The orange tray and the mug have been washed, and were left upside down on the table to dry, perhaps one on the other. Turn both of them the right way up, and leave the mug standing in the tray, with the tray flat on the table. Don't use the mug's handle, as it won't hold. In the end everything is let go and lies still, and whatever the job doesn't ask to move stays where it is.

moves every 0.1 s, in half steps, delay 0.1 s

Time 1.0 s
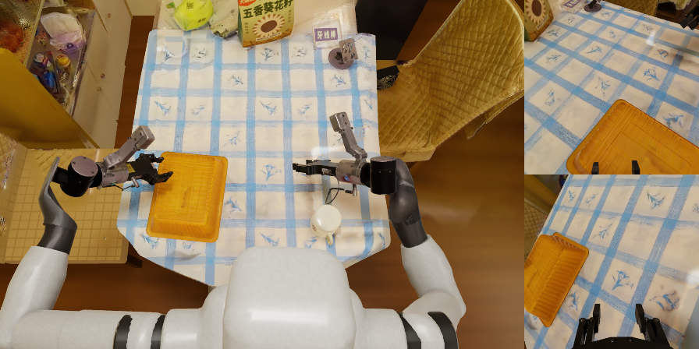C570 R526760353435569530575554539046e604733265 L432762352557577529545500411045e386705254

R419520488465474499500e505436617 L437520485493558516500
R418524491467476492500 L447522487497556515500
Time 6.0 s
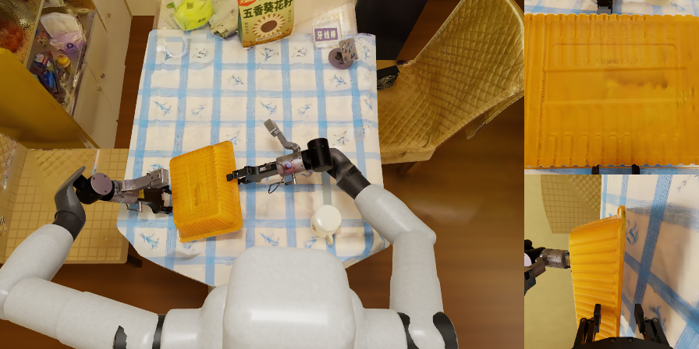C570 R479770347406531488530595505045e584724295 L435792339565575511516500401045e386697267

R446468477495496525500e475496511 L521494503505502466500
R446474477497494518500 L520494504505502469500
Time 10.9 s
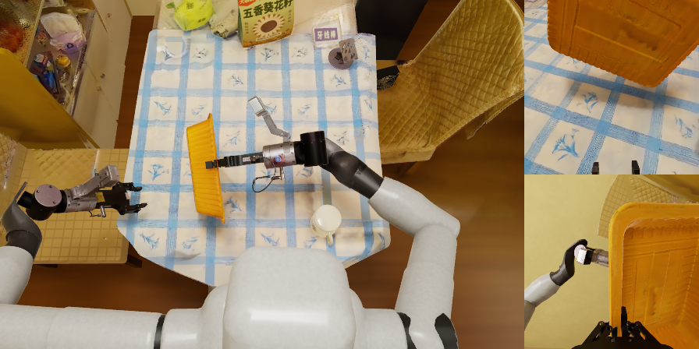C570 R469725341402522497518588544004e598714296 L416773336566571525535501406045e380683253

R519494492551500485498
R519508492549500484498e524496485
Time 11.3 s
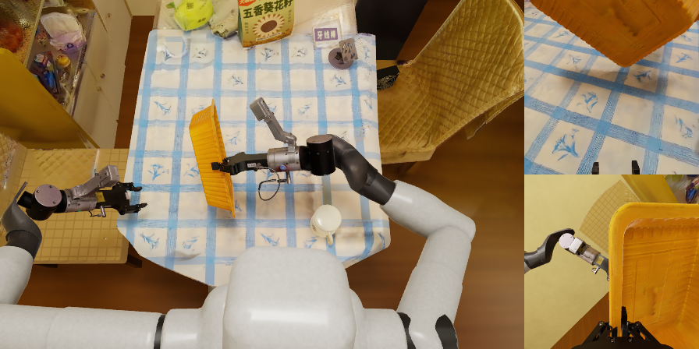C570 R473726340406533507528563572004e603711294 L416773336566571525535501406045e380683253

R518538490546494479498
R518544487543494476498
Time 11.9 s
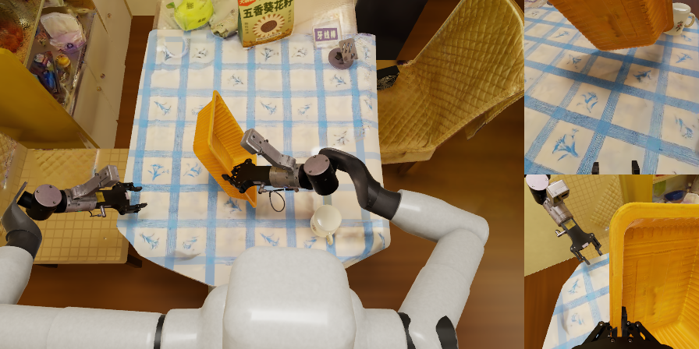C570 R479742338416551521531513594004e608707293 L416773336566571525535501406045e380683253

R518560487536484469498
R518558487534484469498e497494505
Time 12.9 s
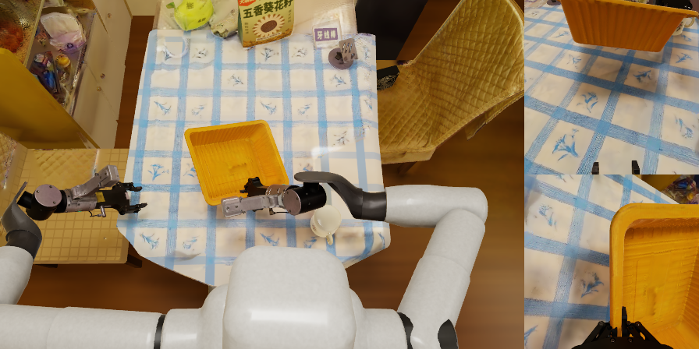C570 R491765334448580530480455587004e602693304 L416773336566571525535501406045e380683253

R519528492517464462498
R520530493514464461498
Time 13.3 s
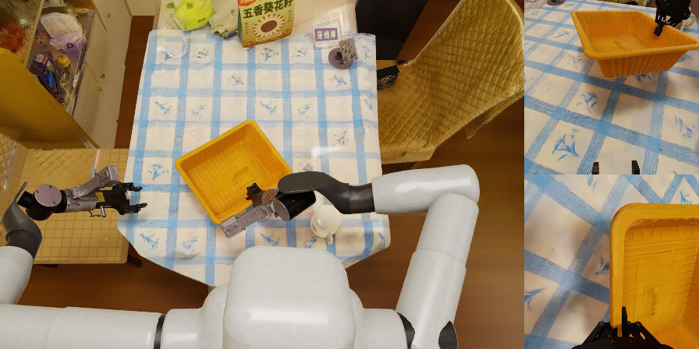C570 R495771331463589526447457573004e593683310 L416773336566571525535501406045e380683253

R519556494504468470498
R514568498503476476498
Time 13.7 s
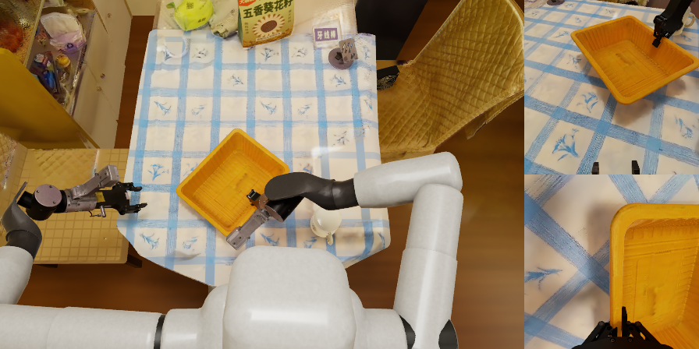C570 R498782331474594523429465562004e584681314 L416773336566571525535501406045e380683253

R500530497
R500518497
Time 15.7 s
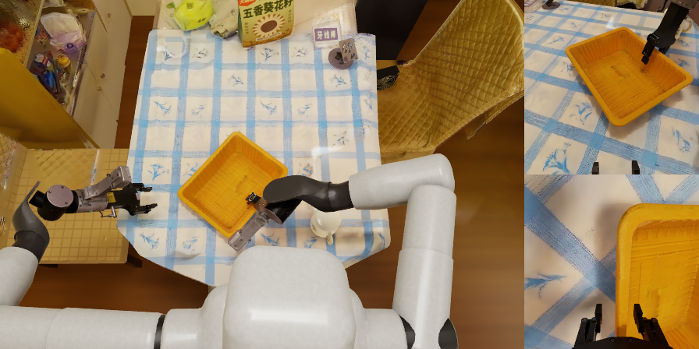C570 R498786330474594522429466561043e583683314 L430772334568570524533500405045e380682252

R511458491 L623488474500510497500
R536430490499506508500 L627488473500510494500
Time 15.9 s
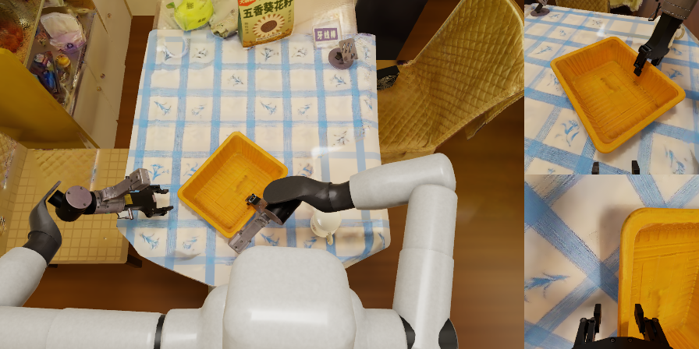C570 R499783329474594522428467561044e586681313 L441771332568570522530501405045e380682252

R561416488500514516500 L630488473500510494500
R590426491495522525500 L628488471500512497500
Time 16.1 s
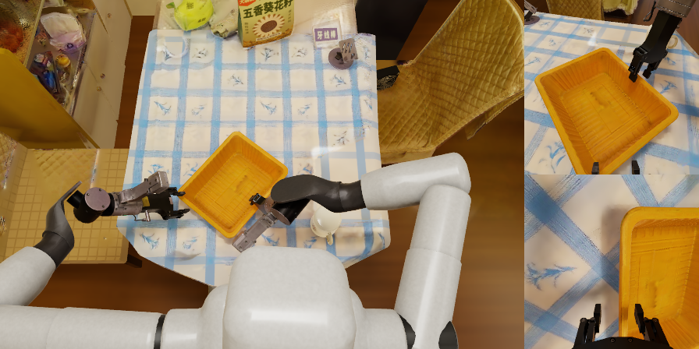C570 R505775327470593522433463564044e595677309 L454770330570569521528500404045e380684254

R604442492492526533500 L630486473502512496500
R616458498485530534500 L631488475500510494500
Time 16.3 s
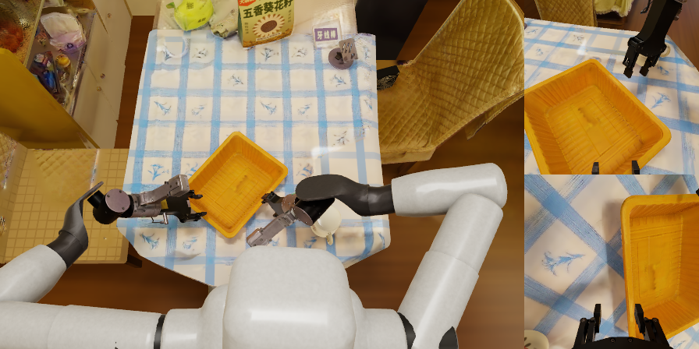C570 R514769326461589522443458570044e610675300 L466769327571568519525501403045e381686256

R617466495479528534500 L630490473500510494500
R618474499475526535500e601510347 L630490473500512494500e524566540
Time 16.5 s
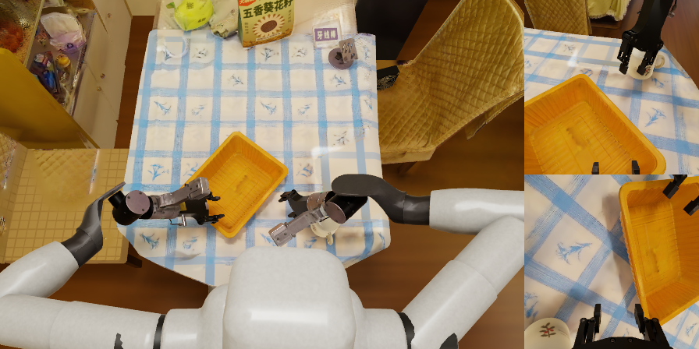C570 R525765325452586519455457578044e623675286 L479768325572567517522500403045e383691260

R618482499472526535500e573514358 L630492473499512496500e531574545
R618492502466526531500 L633494473500508494500
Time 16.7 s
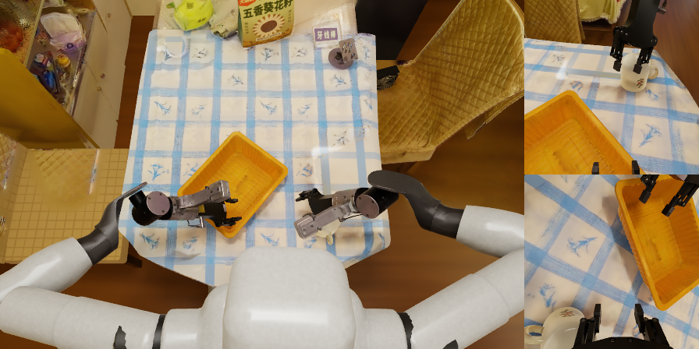C570 R536763324442580513466461586044e631676272 L491767323573567514519500402045e386697265

R615498502462524527500 L633494473500510494500
R609508504460520524500 L628498471499510496500
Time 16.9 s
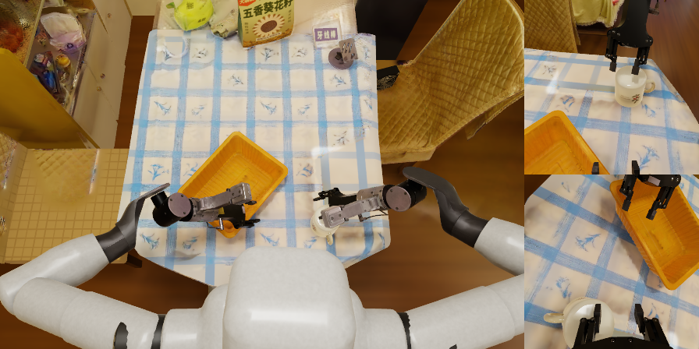C570 R547762323434575507476471593044e634677264 L504767321574566513516500401045e390705270

R605516499457516521500 L626502478499508496500
R587524500462512514500 L605506484499506496500
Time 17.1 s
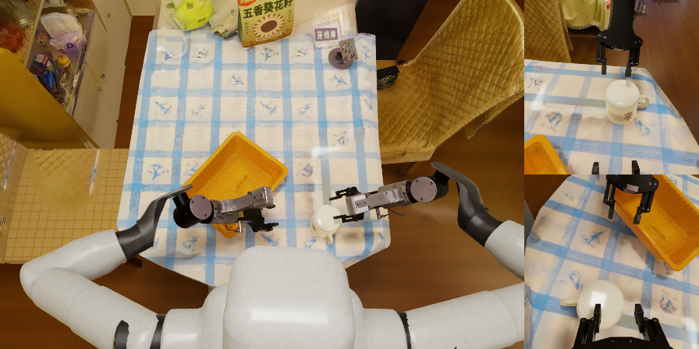C570 R557763322428569499483484597044e635677262 L516767319575565511514500401045e396711276

R567528498467510510500 L587508488
R539528496480506507500 L559508492
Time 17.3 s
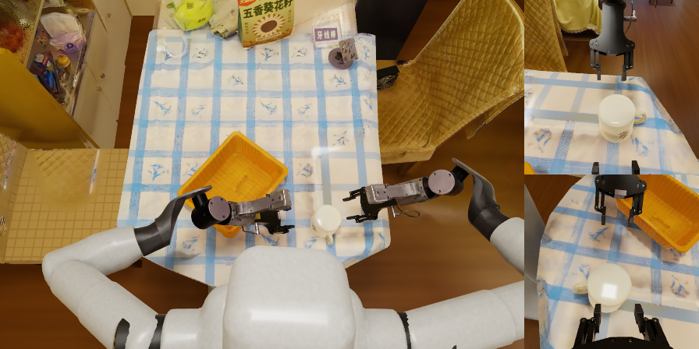C570 R564765322425565493487496599044e634678264 L525768318576565510513500401045e402716280

R526528496491502502500 L540506492e531530508
R512516495 L517506496e516518500
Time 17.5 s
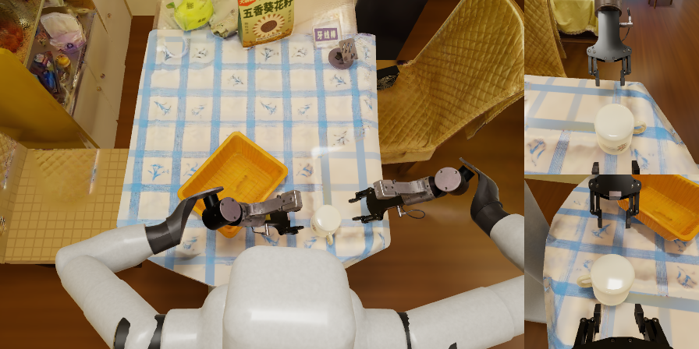C570 R567768322424564491488499599044e634679266 L529768318576565510513501401045e405718281

R504506499 L509504495
L502504499
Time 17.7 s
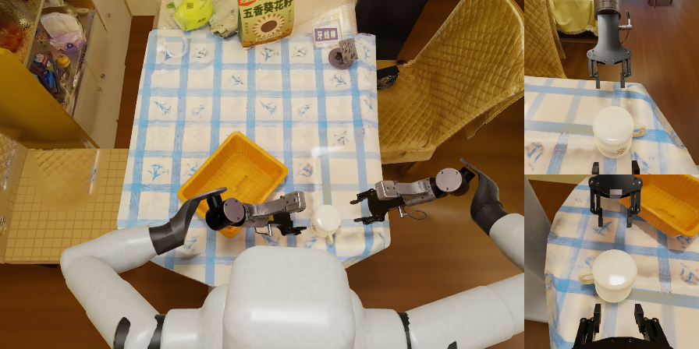C570 R567769322424564491488499599044e634679266 L529769317576564510513500401045e406719281

Re502508493
Re502508493
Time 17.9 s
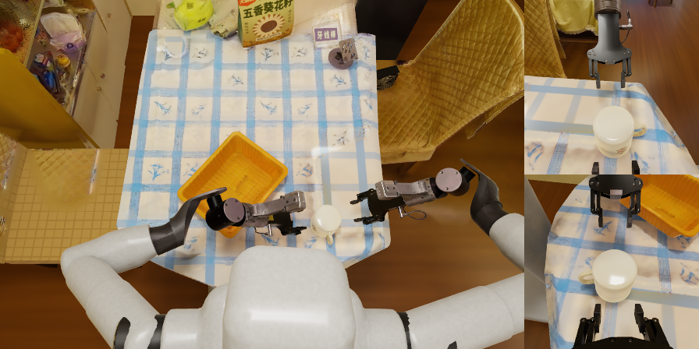C570 R567769322424564490487499599044e634679266 L529769317576564510513500401045e406720281

L503502497
hold
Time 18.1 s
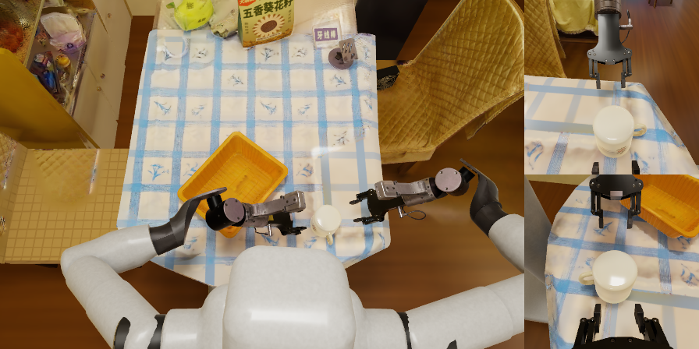C570 R567769321424564490487500599044e634680266 L529769317576564510513500401045e406720281

hold
hold
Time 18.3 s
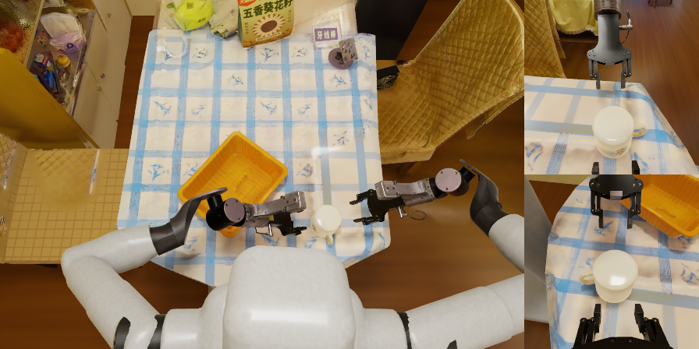C570 R567769322424564491488500599044e634680266 L530769317576564510513500401045e406720281

hold
hold
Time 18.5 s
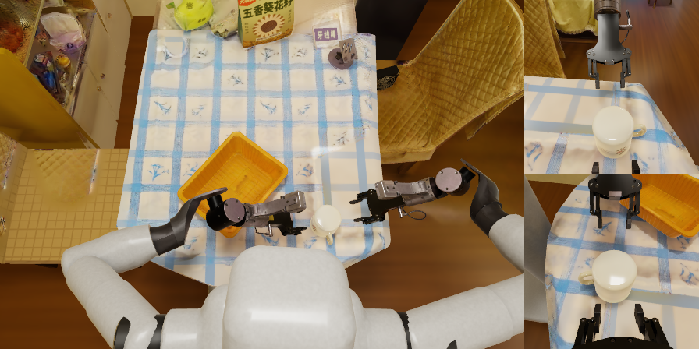C570 R567769322424564491488499599044e634680266 L530769317576564510513500401045e406720281

hold
R493518498 L508518501
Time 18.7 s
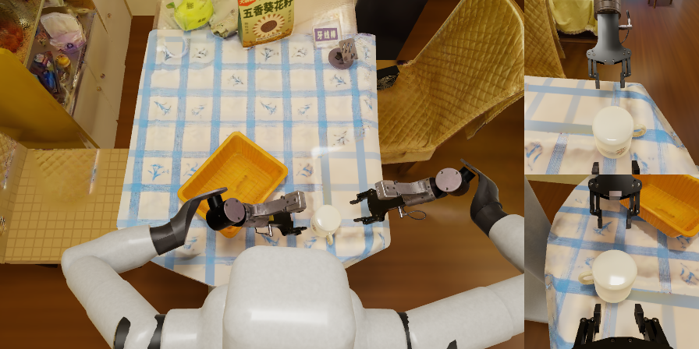C570 R567769322424564491488500599044e634680266 L530769317576564510513500401045e406720281

R486536496 L517536501
R477554491 L526556499
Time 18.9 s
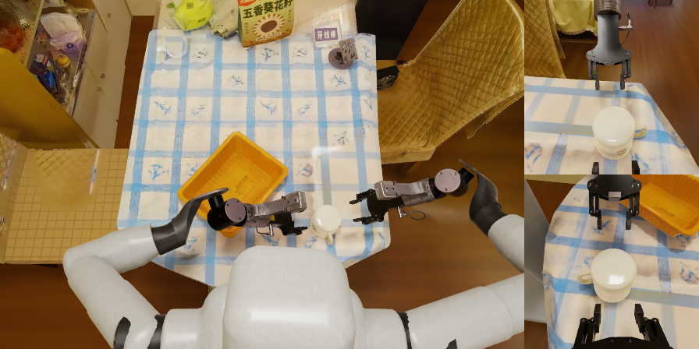C570 R566772322424564492488499599044e633681267 L531772317576564510512500401045e408721282

R474564491 L531564500
R474554491 L527552498
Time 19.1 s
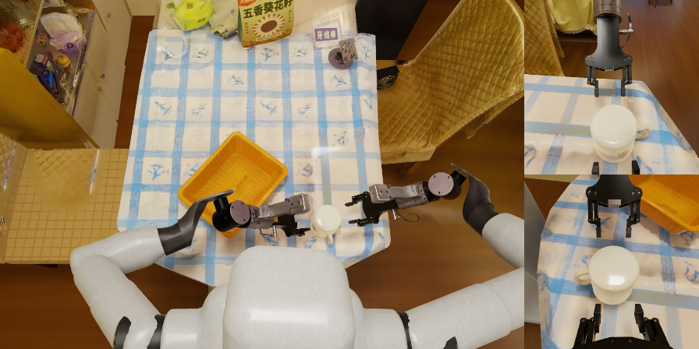C570 R564778322424564492488499599044e632683270 L534778318576564510512500401045e411724282

R477538491 L520536499
R482520494 L515518503
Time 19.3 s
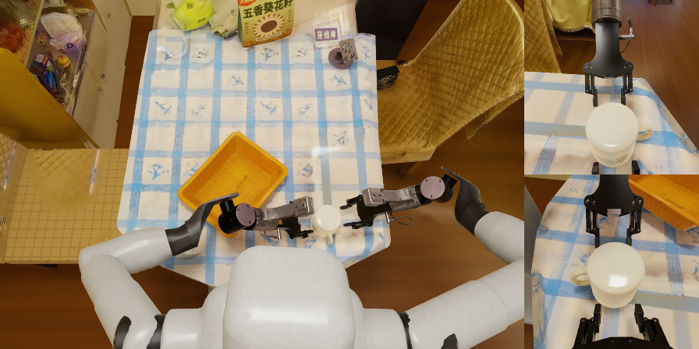C570 R561782321424564491488499599044e631685272 L537782318576564509512500401045e414726282

R486510496 L513510502
R489504496 L510504502
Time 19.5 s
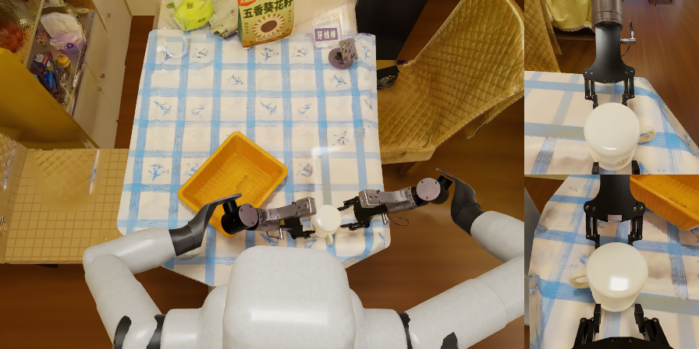C570 R560783321424564491488499599044e630685273 L538783318576564509512500401045e415726283

R489502496 L510502502
R486502496 L511500501
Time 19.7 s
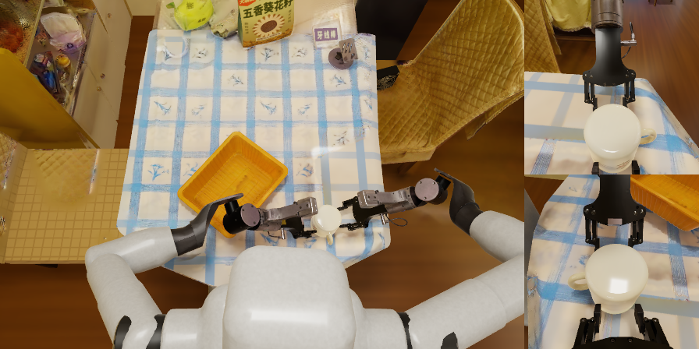C570 R560783321424565491488499599044e630685273 L539784318576564510513500401045e416727283

R483500496 L514498501
R480492496 L514490498
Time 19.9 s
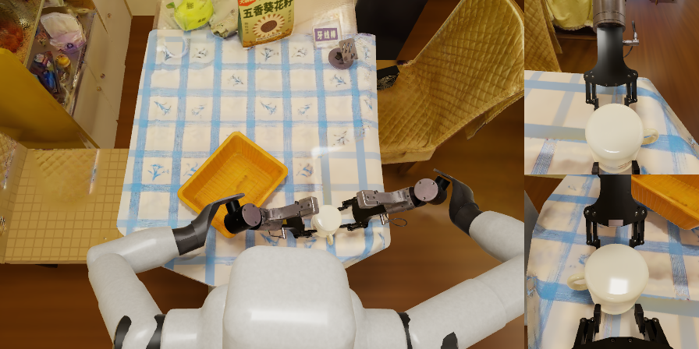C570 R560784321425565492489500599044e630685273 L539785319575565510513500401045e416727283

R478482495 L516480497
R478466495 L516462497503502497500
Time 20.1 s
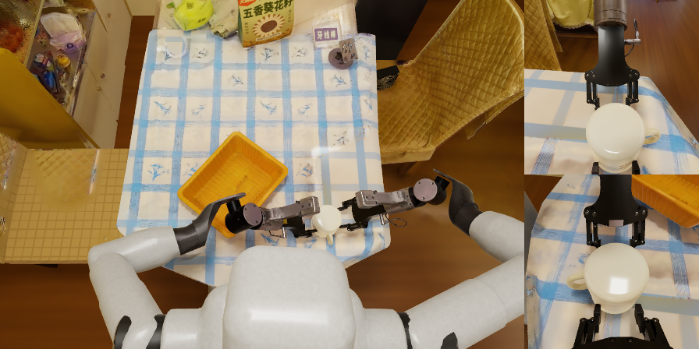C570 R560783320425566492489500599044e631685273 L539785319574566510513500401045e417727284

R479450497 L516444497505504496500
R480438501507498505500 L516426500508504493500
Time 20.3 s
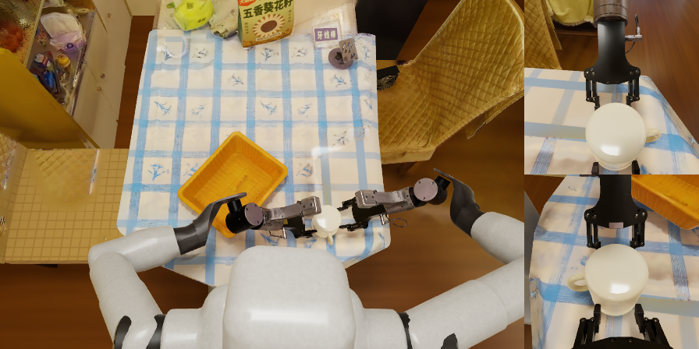C570 R560780320426566491489501599044e632683271 L539782318574567510513500401045e416726284

R479432503510498505500e516488460 L514420501508502493500
R479436500511498507500 L513424500510502494500
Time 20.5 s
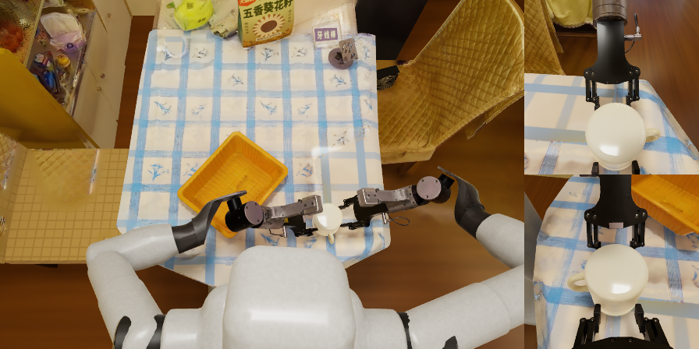C570 R560774320426567493489498599045e633682267 L539776319573567511513502401045e416725285

R479442500509498508500 L513428500512504495500
R479464497505498506500 L515450495508504493500e502502499
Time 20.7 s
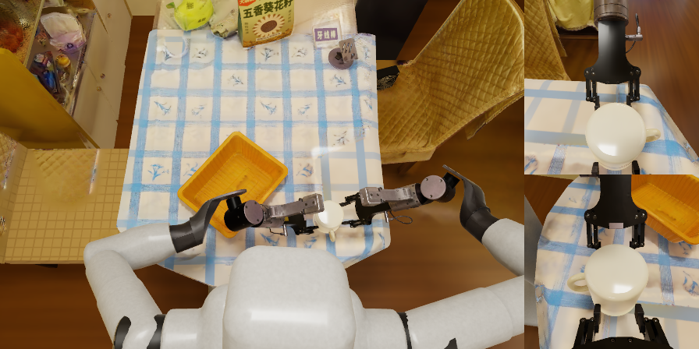C570 R559770320425566496490495599045e634681264 L538772319573567513513506401045e415724285

R480480498504496505500 L516466497505502493500e505506496
R480490496 L516478494500502494500
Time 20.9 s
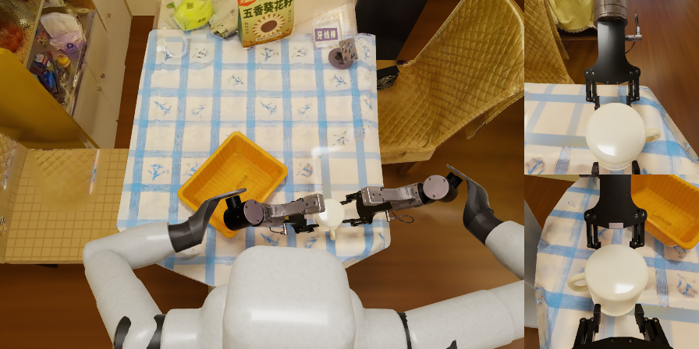C570 R559768321425566497490494599045e635680263 L538770319573567514513507401045e415725285

R480490496 L516478494500502494500
R480490496 L516478494502502493500
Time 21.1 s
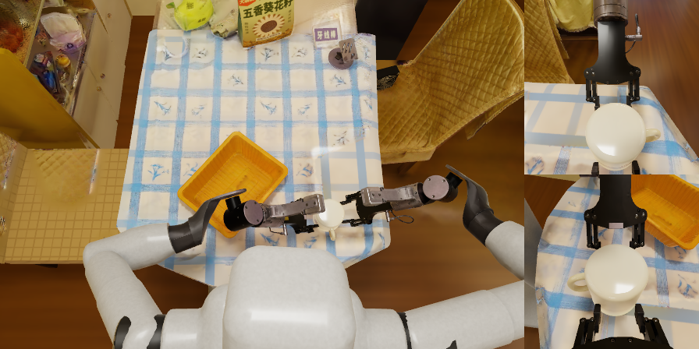C570 R559768321425566497490494599045e635680263 L538770319573567514513507401045e415725285

R482490497 L516478494502502493500
R482490497 L516478494502504493500
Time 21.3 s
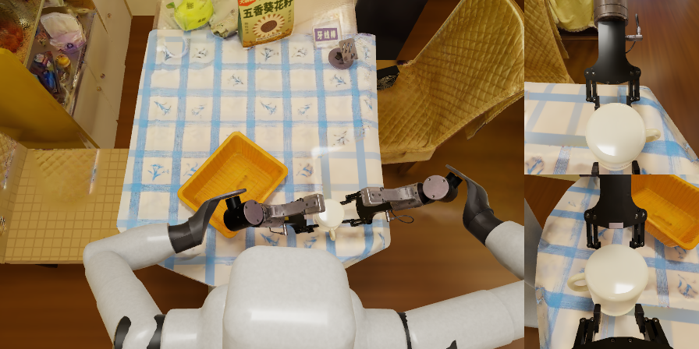C570 R559768321425566497490494599045e635680263 L538770319573567514513507401045e415725285

R482490497 L517478496502504493500
R482490497 L517478496502502493500
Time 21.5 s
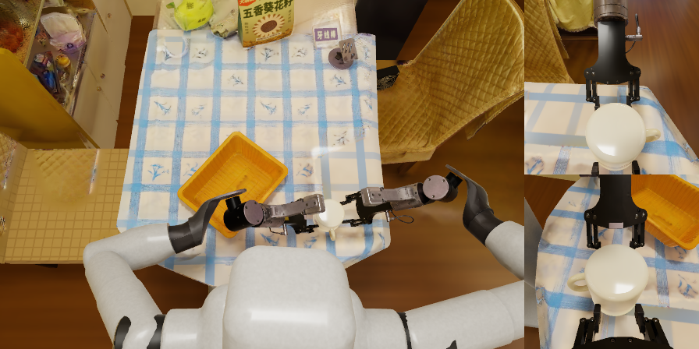C570 R559768321425566496490494599045e635680263 L538770319573567514513507401045e415725285

R482490497 L517478496502502493500
R482490497 L516478494502502493500
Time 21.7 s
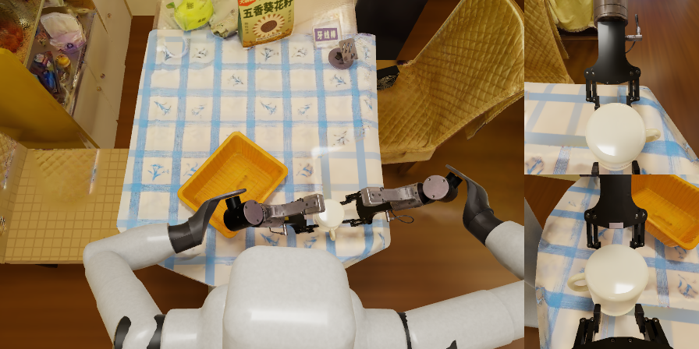C570 R559768321425566496490494599045e635680263 L538770319573567514513507401045e415725285

R480490496 L516478494502504493500
R480490496 L517478496502504493500
R477474498507498505500 L513462497508504493500
R474460501514498507500 L508448501515504495500
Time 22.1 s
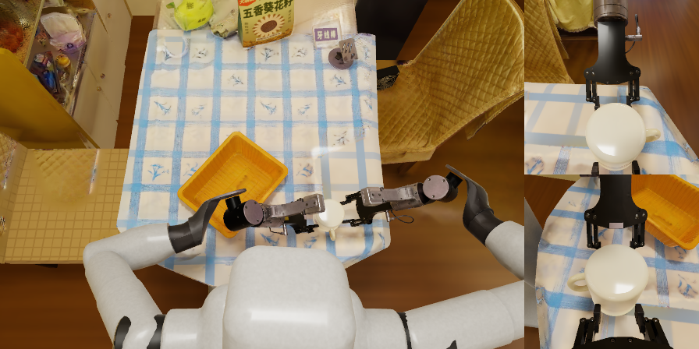C570 R559768321425566498490492599045e635680261 L538770319573567515513508401045e414724285

R465440509532498510500 L497428508533506495500
R458428515544498512500 L488416513547508496500
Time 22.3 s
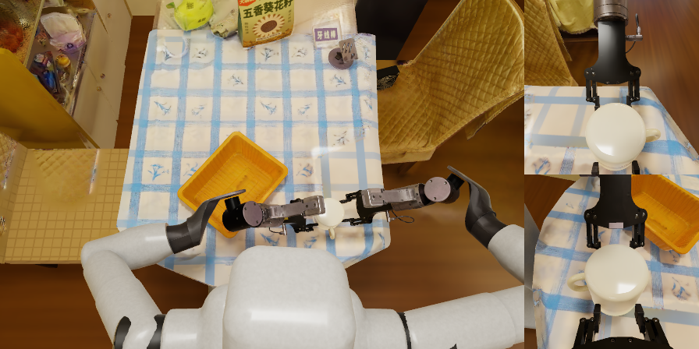C570 R557763323424565505491482598045e636679257 L536765321573566521512518402045e412722285

R452426512550500512500 L481416511553510497500
R451432513554500511500 L478424511554510498500
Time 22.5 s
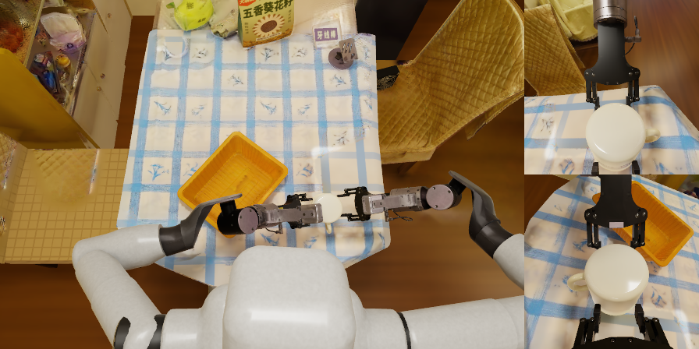C570 R554757325423561517492464593045e637678252 L533757324573561531510536407045e408719285

R447438512554498511500 L475434511556510497500
R447444512554498511500 L475442511556512497500
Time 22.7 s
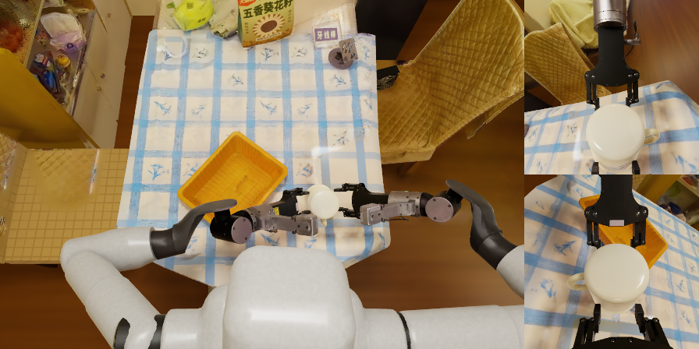C570 R551751328422555530494445584045e637677248 L530751327573554542508555417046e404715283

R447452509554498511500 L475450508555512500500
R446456507554496511500 L475456508557512499500
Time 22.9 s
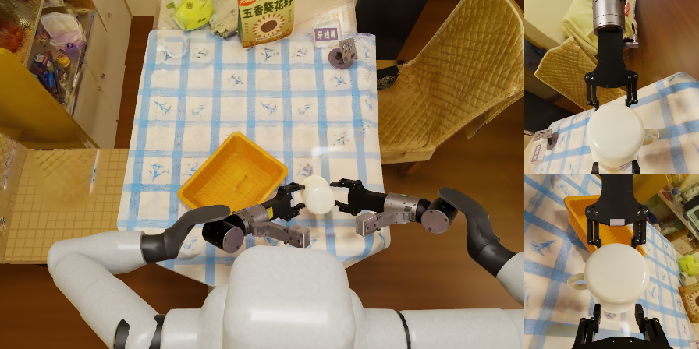C570 R547747331421545541496429570045e637677246 L526747330574545550505571430046e400712281

R444462506554494511500 L472462508554514496500
R440464507554494511500 L469468510553514497500
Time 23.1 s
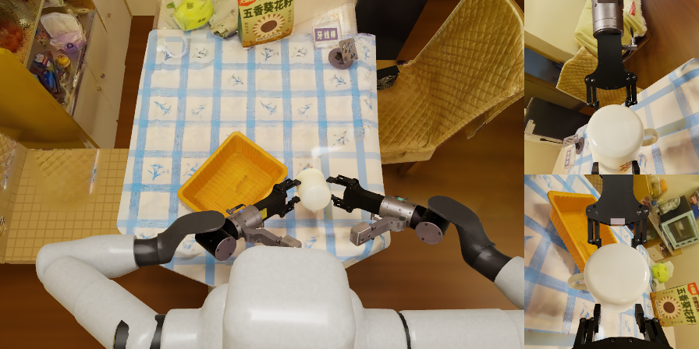C570 R544743333420534550497415553045e637677248 L523742331577532555503584447046e396708278

R437466507553490510500 L465474517554516498500
R437468507552488508500 L463476518554518498500
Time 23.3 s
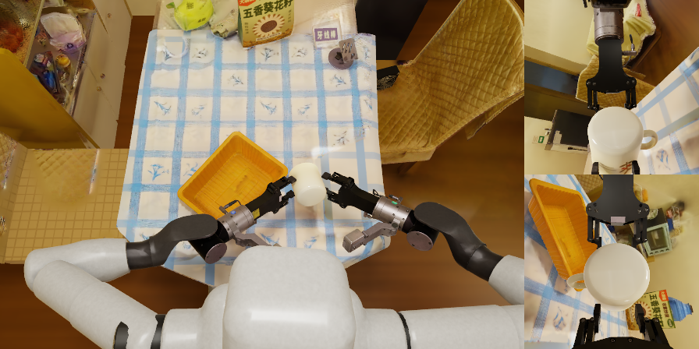C570 R540740336419522555498406535045e637679252 L520739334580520557501594465046e393705276

R439472505553486507500 L463478521554518498500e482486476
R439474505552484505500 L464480523554518498500e490494482
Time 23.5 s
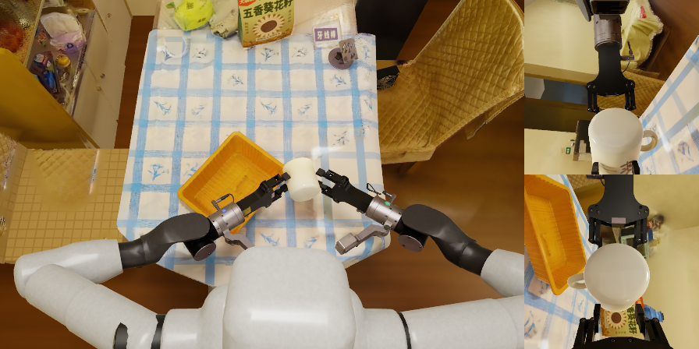C570 R536737338418509556499401515045e636681258 L516737336584509554499599485046e391703273

R441478505552482503500e480546557 L466482521553518497500
R444480506554482501500e478548551 L469482519552520500500
